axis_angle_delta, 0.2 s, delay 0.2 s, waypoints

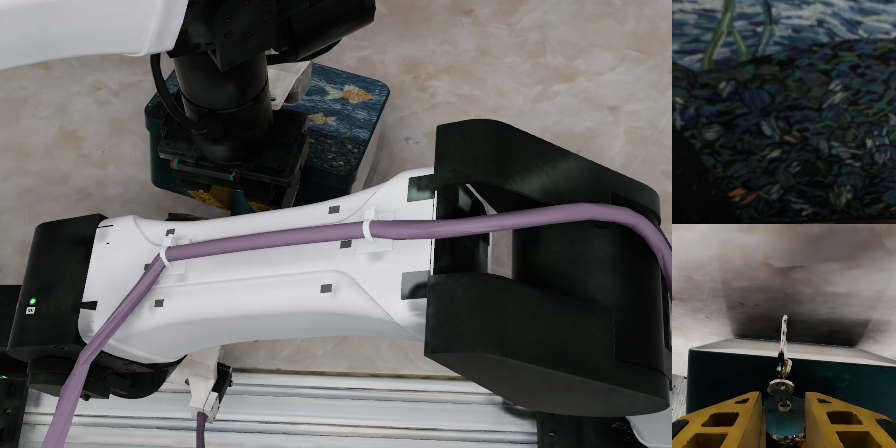R 128 35 87, 66 -22 -72, 23 97 -8, 20. L 157 31 93, -18 -3 -98, -21 -98 7, 23. Camera -104 -49 709, 37 1 -93, 4 -100 0

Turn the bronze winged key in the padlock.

right position: -0.3 0.3 -0.8; rotation: 0.48 0.64 0.60 1.4; gripper: 2.0
left position: 0.0 0.3 0.0; rotation: 0.87 0.21 -0.44 1.2; gripper: 0.0
